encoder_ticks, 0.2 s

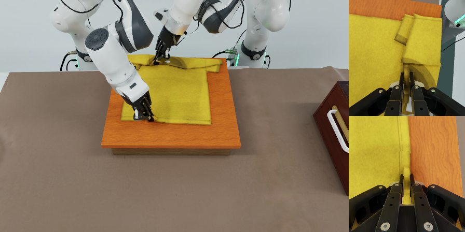R joints 58 4 -32 -124 28 137 -73, 507 -95 128, 6 34 -94, 99 -15 0, 12. L joints -77 -13 9 -147 -16 157 32, 223 -74 133, 4 -42 -90, -99 -12 1, 12. Camera 1051 -40 870, -59 3 -80, 4 100 1
2710,2089,1684,634,2365,3612,1214,12,1173,1897,2146,380,1866,3838,2411,12

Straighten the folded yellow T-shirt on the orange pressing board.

2707,2101,1683,646,2373,3601,1210,0,1170,1913,2151,395,1860,3839,2419,0
